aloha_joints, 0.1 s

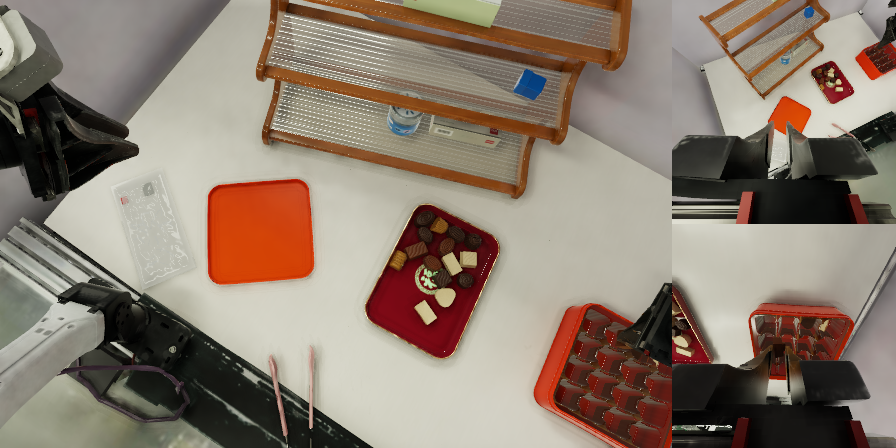R joints -10 112 93 -54 -6 -17, 399 -376 105, 30 6 -95, 10 -99 -3, 17. L joints 15 54 88 -71 36 24, 207 283 372, 80 -36 -48, -40 -92 1, 20. Camera 150 -1 762, 24 14 -96, 53 -85 1
[0.265, 0.941, 1.535, -1.245, 0.632, 0.418, 0.23, -0.174, 1.957, 1.616, -0.947, -0.111, -0.289, 0.20]

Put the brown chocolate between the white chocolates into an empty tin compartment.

[0.265, 0.941, 1.535, -1.245, 0.632, 0.418, 0.23, -0.193, 1.972, 1.595, -0.843, -0.093, -0.260, 0.12]
